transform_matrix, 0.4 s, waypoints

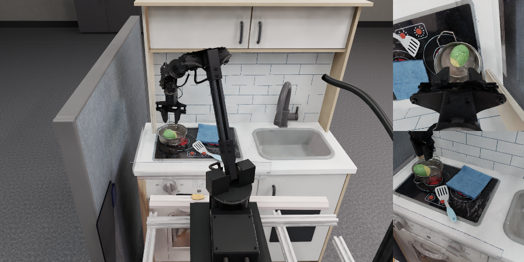R 341 157 84, 3 0 -100, 21 98 0, 32. Camera -529 77 576, 85 0 -53, 0 -100 1
matrix: -0.976 0.215 0.028 0.341 0.215 0.977 -0.003 0.157 -0.028 0.003 -1.000 0.084; gripper: 0.032

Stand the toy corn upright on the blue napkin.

matrix: -0.882 0.468 0.050 0.328 0.467 0.884 -0.028 0.161 -0.057 -0.002 -0.998 0.075; gripper: 0.043
